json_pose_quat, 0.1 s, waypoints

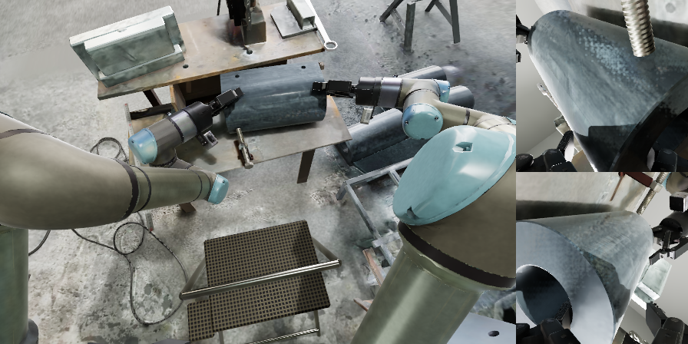R 781 -144 144, 23 95 -19, -56 29 78, 77. L 743 98 138, 78 -58 -25, 18 58 -80, 71. Camera 206 -56 730, 44 9 -89, 9 -99 -5
{"right": {"position": [0.781, -0.144, 0.144], "rotation": [0.276, -0.160, 0.755, 0.573], "gripper": 0.077}, "left": {"position": [0.743, 0.098, 0.138], "rotation": [0.426, -0.126, 0.780, -0.441], "gripper": 0.071}}

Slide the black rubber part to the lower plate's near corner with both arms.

{"right": {"position": [0.780, -0.144, 0.144], "rotation": [0.277, -0.164, 0.754, 0.573], "gripper": 0.076}, "left": {"position": [0.744, 0.097, 0.138], "rotation": [0.427, -0.125, 0.780, -0.441], "gripper": 0.070}}
